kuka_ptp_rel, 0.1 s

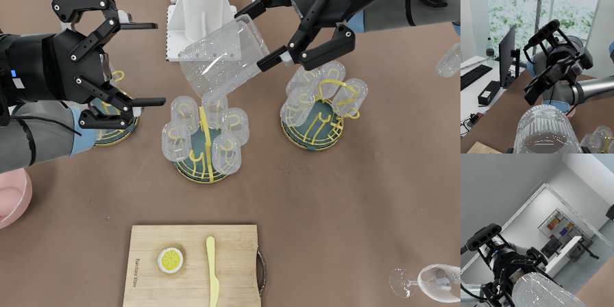R joints 60 -36 62 38 124 96, 594 -64 536, 3 100 6, 69 2 -72, 82. L joints -62 -137 -98 -146 -136 -32, 564 47 542, 22 -83 -51, -94 -32 11, 67. Camera 834 -16 815, -40 9 -91, 7 100 7

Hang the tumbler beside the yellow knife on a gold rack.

R: PTP_REL {A1 0.28, A2 0.21, A3 -0.03, A4 -0.23, A5 0.88, A6 1.80}
R: GRIP(87.4)
L: PTP_REL {A1 -0.11, A2 -0.16, A3 -0.81, A4 2.79, A5 -0.01, A6 1.32}
L: GRIP(26.4)
